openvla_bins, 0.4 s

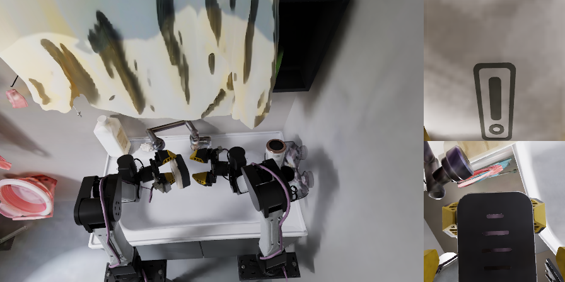R -69 100 960, -99 -4 13, 5 79 61, 94. L -144 95 967, 92 -28 28, 4 78 63, 91. Camera 985, -1 -54 -84

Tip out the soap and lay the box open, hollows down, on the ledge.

128 129 128 127 127 128 255 128 128 128 128 128 128 194
